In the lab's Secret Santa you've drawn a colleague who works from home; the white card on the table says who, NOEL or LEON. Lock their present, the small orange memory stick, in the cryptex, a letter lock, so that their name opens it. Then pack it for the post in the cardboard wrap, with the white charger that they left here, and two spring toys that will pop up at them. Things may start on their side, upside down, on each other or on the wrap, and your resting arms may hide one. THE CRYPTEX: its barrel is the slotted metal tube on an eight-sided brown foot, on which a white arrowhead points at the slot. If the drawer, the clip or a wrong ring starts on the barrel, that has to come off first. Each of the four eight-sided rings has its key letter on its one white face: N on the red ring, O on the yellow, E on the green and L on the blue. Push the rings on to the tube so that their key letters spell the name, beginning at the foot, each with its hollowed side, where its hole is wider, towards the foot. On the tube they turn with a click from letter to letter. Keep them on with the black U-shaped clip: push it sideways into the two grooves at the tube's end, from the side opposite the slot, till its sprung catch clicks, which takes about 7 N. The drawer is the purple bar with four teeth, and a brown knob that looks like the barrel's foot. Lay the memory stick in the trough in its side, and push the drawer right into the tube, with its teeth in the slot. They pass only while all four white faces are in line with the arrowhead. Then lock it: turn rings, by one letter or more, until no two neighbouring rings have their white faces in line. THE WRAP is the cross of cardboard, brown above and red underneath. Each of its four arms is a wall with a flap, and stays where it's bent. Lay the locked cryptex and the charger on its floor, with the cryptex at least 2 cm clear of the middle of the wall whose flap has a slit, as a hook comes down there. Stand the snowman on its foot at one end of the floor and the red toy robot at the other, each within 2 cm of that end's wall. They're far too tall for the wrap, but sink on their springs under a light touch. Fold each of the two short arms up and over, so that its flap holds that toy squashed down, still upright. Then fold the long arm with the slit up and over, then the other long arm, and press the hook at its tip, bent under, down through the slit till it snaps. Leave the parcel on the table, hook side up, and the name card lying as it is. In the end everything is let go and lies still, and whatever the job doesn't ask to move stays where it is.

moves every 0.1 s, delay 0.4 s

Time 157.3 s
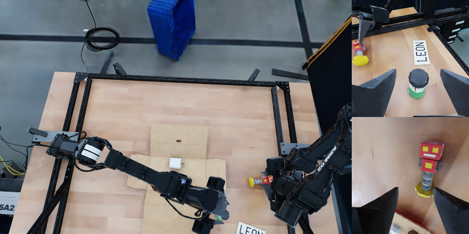C567 R590737281471588536511541409046 L551725250575559471464500407059

R502501499
hold
hold
hold
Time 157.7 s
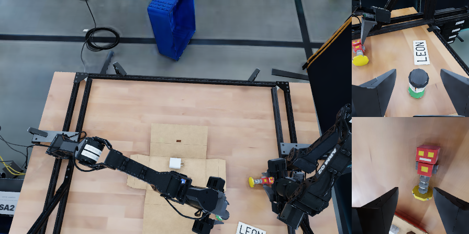C567 R591738280470588536512541410046 L551725250575559471464500407059

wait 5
R508506499497500499500 L503507499
R515512499495500499500 L505514496
R512510500496501499500 L504512497
R508510501497501499500 L504511498
R506511501497500500500 L504512498
